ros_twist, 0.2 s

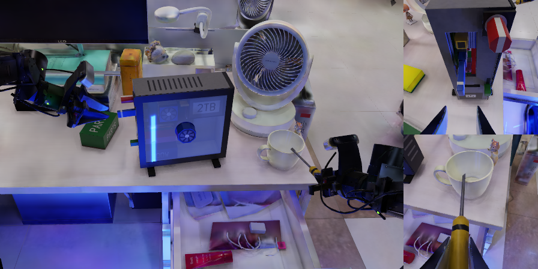R 370 -292 106, 75 37 -55, 41 -91 -6, 18. L 440 227 173, 30 -84 -46, -94 -33 -2, 28. Camera -246 -40 699, 77 4 -64, 9 -99 5

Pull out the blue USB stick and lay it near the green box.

right_twist: {linear: {x: -0.004, y: -0.010, z: -0.019}, angular: {x: 0.02, y: -0.14, z: 0.11}}
right_gripper: {position: 0.000}
left_twist: {linear: {x: 0.000, y: 0.000, z: 0.000}, angular: {x: 0.00, y: 0.00, z: 0.00}}
left_gripper: {position: 0.028}
